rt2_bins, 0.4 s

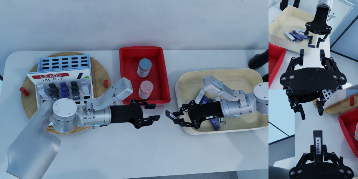R 467 -10 177, -7 87 -49, 94 -10 -32, 19. L 475 79 215, 10 -97 -24, -93 -18 33, 35. Camera 300 203 868, 35 -10 -93, -3 -99 10

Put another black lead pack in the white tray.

0 127 134 129 136 126 141 235 128 121 128 119 123 111 125
